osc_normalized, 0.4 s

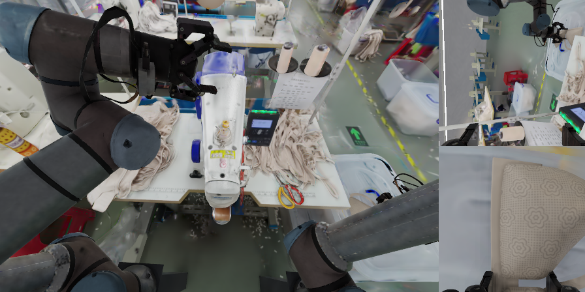R 312 -713 -91, -1 0 -100, 99 17 -1, 60. L 421 13 539, 29 -89 -34, -11 33 -94, 88. Camera 79 0 745, 58 4 -81, 5 -100 -2

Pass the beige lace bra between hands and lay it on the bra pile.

[-0.114, 0.002, 0.262, 0.003, 0.002, 0.001, 0.54, 0.000, 0.000, 0.000, 0.000, 0.000, 0.000, -1.00]
